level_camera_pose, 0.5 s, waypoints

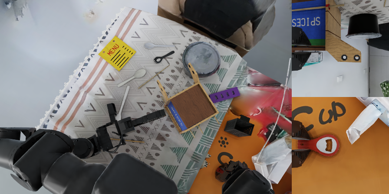R 325 1022 -107, 0 100 -1, -61 0 -79, 21. L 63 883 127, 94 0 34, 0 -100 0, 14. Camera 1035, 0 98 21, 100 0 0
R581755223500600499439500421021 L516721282594500534500400500014

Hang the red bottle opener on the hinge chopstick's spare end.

R581742223501600499439500421000 L516721282594500534500400499013
